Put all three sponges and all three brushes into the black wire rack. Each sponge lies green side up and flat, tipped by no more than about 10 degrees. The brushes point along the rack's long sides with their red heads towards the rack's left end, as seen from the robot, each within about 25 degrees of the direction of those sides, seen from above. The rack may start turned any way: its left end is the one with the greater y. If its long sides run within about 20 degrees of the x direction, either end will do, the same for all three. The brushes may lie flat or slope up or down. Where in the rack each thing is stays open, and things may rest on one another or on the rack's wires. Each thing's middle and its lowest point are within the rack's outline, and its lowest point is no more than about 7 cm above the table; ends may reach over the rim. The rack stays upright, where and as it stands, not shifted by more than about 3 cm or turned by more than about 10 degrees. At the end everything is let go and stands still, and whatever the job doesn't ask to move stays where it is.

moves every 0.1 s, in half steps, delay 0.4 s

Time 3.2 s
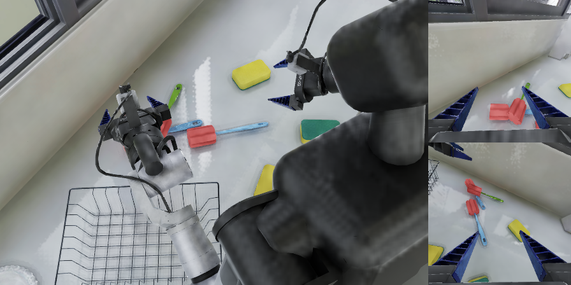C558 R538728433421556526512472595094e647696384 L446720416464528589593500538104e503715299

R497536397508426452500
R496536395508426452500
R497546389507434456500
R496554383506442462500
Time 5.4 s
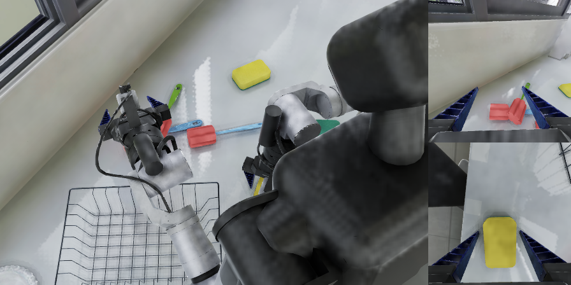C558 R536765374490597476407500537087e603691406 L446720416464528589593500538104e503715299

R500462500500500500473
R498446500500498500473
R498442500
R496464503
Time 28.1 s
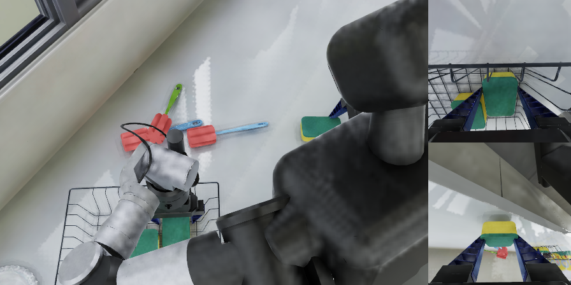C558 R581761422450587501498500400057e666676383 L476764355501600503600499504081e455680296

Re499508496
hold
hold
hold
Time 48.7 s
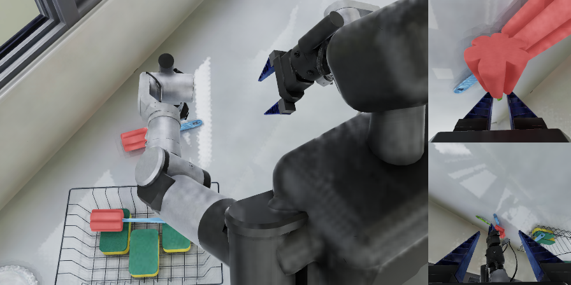C558 R531719419460590516512522403090e625676415 L466761438487592537408475529020e481683346

L512456490
L514444487
L513444492
L509452494
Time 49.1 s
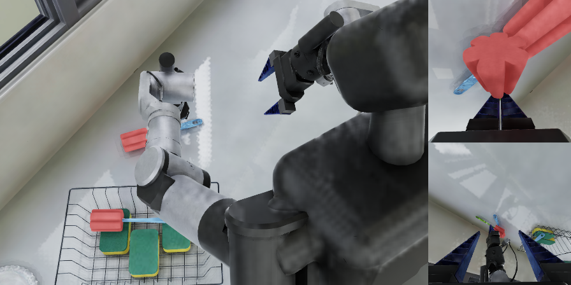C558 R531719419460590516512522403090e625676415 L466759438487592537407476529005e481683345

L506476497
L502492500
hold
hold
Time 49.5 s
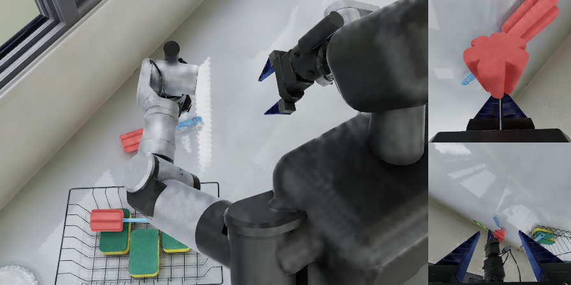C558 R531719419460590516512522403090e625676415 L468749436487592536408475529005e476682342

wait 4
L496496474500502498497
L491490449
L485482411498518498497
L487474389497534494497
L477472374495544493497
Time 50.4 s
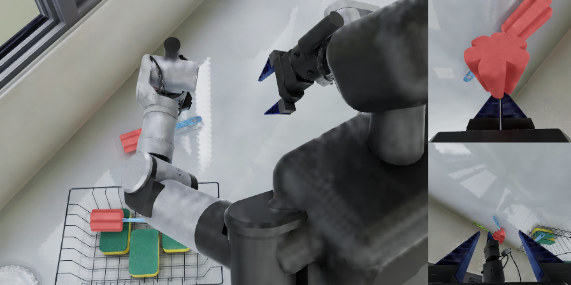C558 R531719419460590516512522403090e625676415 L469746435487592537408476530005e474682340

L482472371492554491497
L476474368492556491497e461480401
L476476370492554491497e473480411
L476480368492554491497
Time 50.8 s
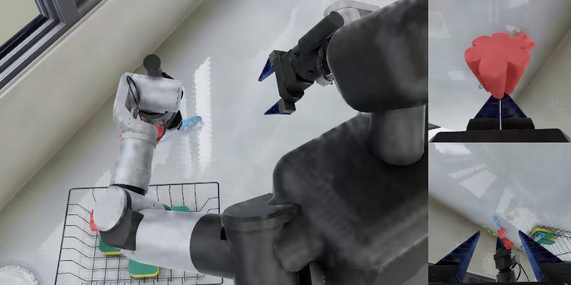C558 R531719419460590516512522403090e625676415 L466742416497593536414480546005e464683324

L474480369492554491497
L475488366492554491497
L473494367492552491497
L475508364490548491497
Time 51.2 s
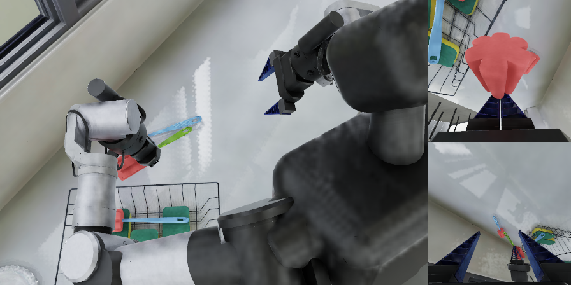C558 R531719419460590516512522403090e625676415 L462736388517595527440488579005e455678304

L473518367490544491497
L480550394493526493497
L485578421495510497497e508496462
L495578458e505504481
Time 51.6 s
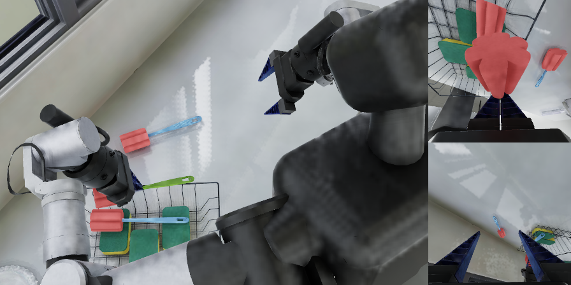C558 R531719419460590516512522403090e625676415 L457734360532594512477495597004e452671291

L499564482
L502548500
L500536500
L498526502
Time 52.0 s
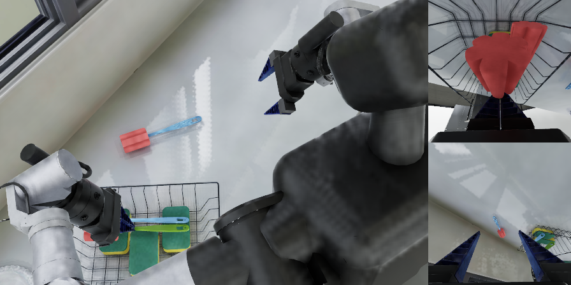C558 R531719419460590516512522403090e625676415 L453744341536593503495499600004e453669283

L498522502
L498514502502500502531
L498508500500500502531
L500504498500500500522
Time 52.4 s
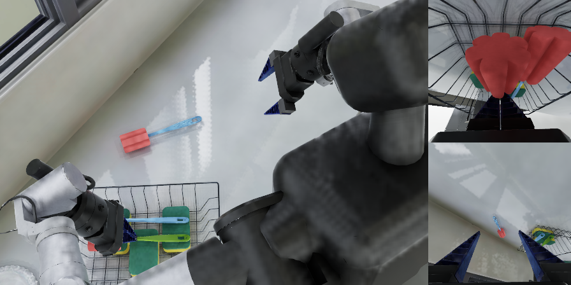C558 R531719419460590516512522403090e625676415 L454753340537593502494500600004e454673284

hold
hold
hold
hold
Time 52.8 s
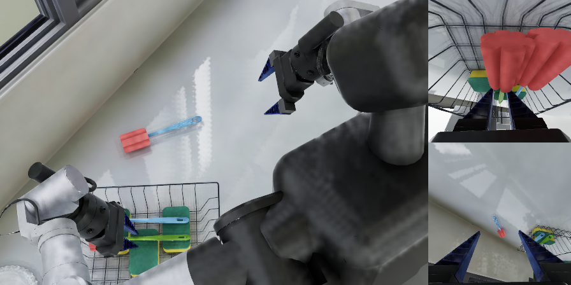C558 R531719419460590516512522403090e625676415 L453756340536593503494499600032e454674284

L496480501
L492458499
L488426514
L493406530501500504500
L501418579505492515510
L511440614506486525510
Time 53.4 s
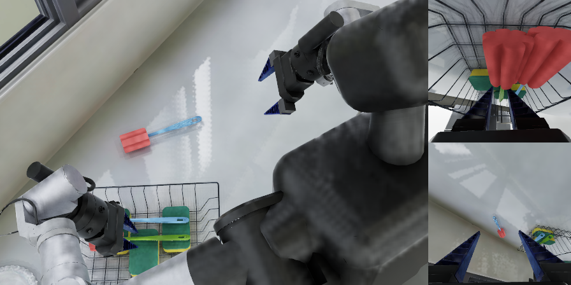C558 R531719419460590516512522403090e625676415 L453753340537593503494500600034e454672284

L523468634509486529506
L526486640510484533500
L532500641510484533500e504516597
L530504641510484533500e514516609
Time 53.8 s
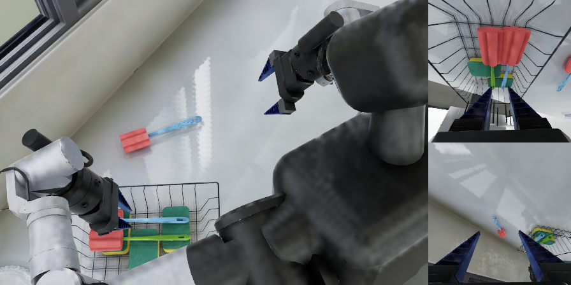C558 R531719419460590516512522403090e625676415 L452738350530595505488499599041e451667288

L530514639508484533500
L529518637507484531500
L524526632505486528500
L518534627504486524500
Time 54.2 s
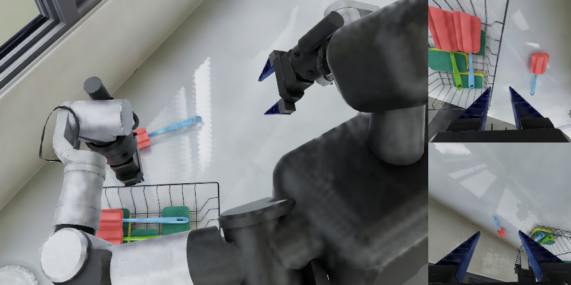C558 R531719419460590516512522403090e625676415 L457736379505599513475489596044e452670305

L508542592502492514500
L499544555
L490526522
L495506507
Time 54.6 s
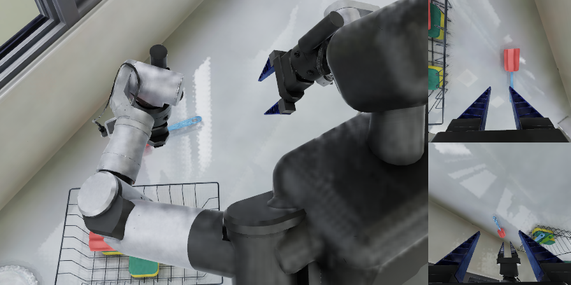C558 R531719419460590516512522403090e625676415 L462741407483597517467478592044e461674329

L496498501
hold
hold
hold
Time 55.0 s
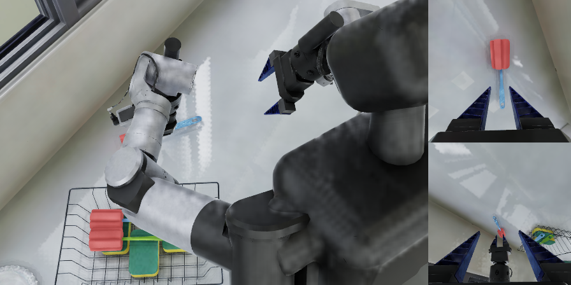C558 R531719419460590516512522403090e625676415 L463747417479596517466476591044e469676340

hold
L483522505506500489500
L469546509512500478500
L468564503506496485500
L483566509501496494500
L498550511
L493534505
L497516505500500500460
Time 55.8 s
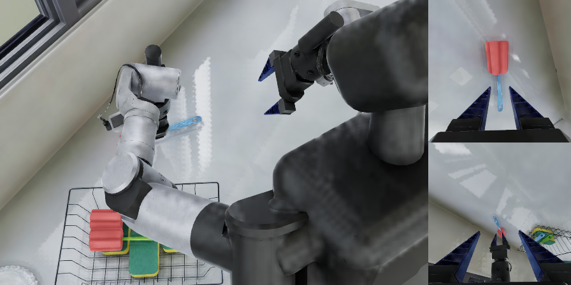C558 R531719419460590516512522403090e625676415 L459753419487597522465474590044e468677338

L500504502500500500460
L500500502500500500471
L500500502500500500491
L500486502500500500495
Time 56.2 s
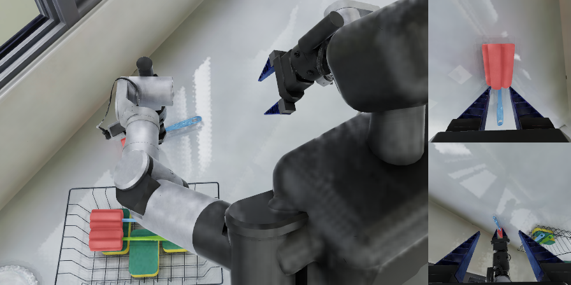C558 R531719419460590516512522403090e625676415 L458762420489597522464475590037e472680341

L500472502
L500450502
L503436504
L503436506
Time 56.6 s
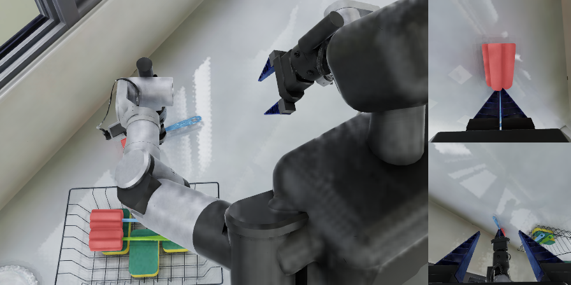C558 R531719419460590516512522403090e625676415 L458763420489597522463475590005e472679341

L503446506
L503472504
L501490504
hold
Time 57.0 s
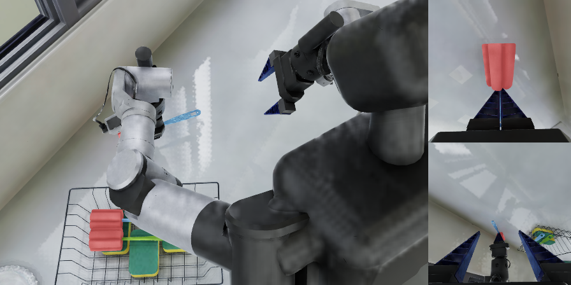C558 R531719419460590516512522403090e625676415 L458753420488597522463475590004e469677340

hold
L500488474
L497480448
L490470408497506496497
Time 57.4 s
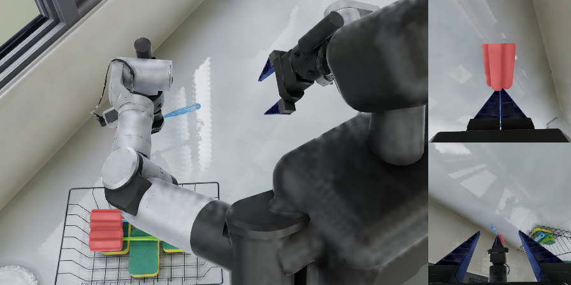C558 R531719419460590516512522403090e625676415 L458748420488597522464475590004e467675338

L494460383495510495497
L488456370491512495497
L494456369491514493497
L489458366491514495497
L489462364489516496497
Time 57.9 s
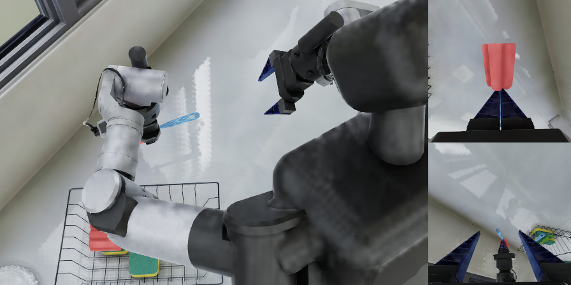C558 R531719419460590516512522403090e625676415 L456743407491597521465477591004e460674326

L489468362489516494497e486456391
L487472362489514494497
L486486360489512496497
L486494360489512496497
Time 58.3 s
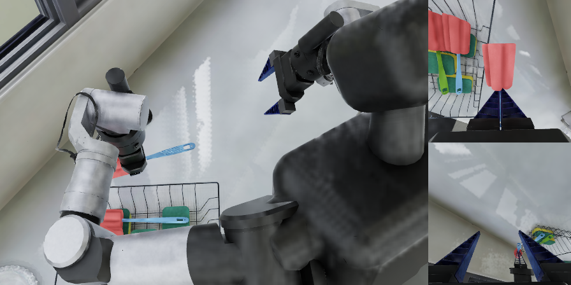C558 R531719419460590516512522403090e625676415 L454734379496599515473485595004e451667304

L489522362489512494497
L490546368489512496497
L495582401491506495497
L498606440493502497497
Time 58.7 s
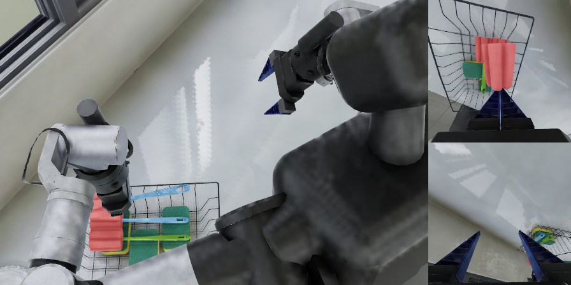C558 R531719419460590516512522403090e625676415 L451729351502600508483493598004e450655282

L503594471
L503570493
L498546502
L502536500
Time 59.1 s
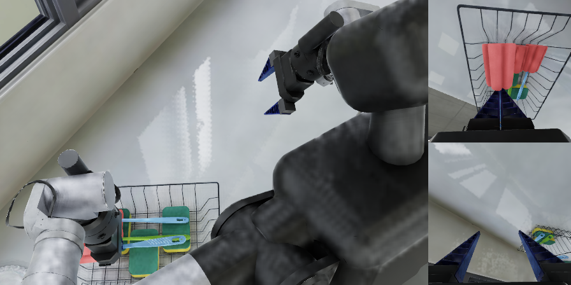C558 R531719419460590516512522403090e625676415 L449741328504600502490499600004e454646269

L500526502
L500522502
L498512502502500500531
L498506500500500500531
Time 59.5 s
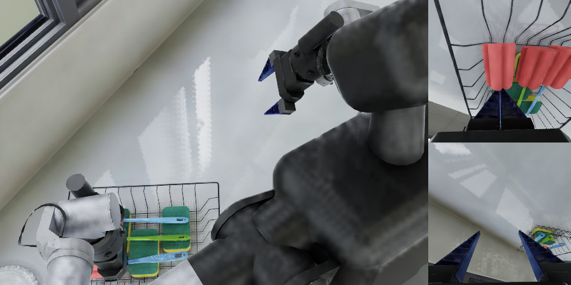C558 R531719419460590516512522403090e625676415 L449755326505600501490500600004e455657268

L500504498500500500522e504510497
Le504510497
hold
hold
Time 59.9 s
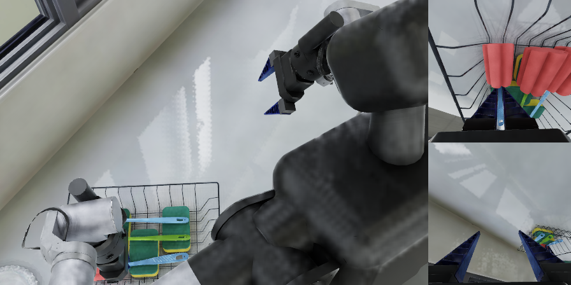C558 R531719419460590516512522403090e625676415 L449758326505600501490499600022e455660268

hold
hold
hold
hold
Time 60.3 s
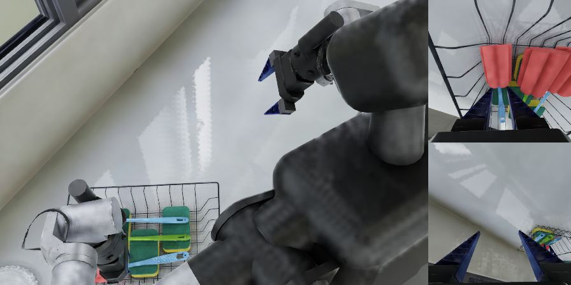C558 R531719419460590516512522403090e625676415 L449759326505600501490499600034e456661268

L500482500
L498462500
L498434500
L498414500
L498398500
L498392500
L498416502e508460488
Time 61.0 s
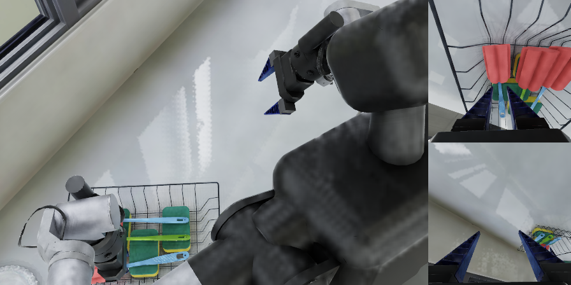C558 R531719419460590516512522403090e625676415 L449753326506600501490499600034e455656267

L498440500e508500485
L502470500
L500490502
hold
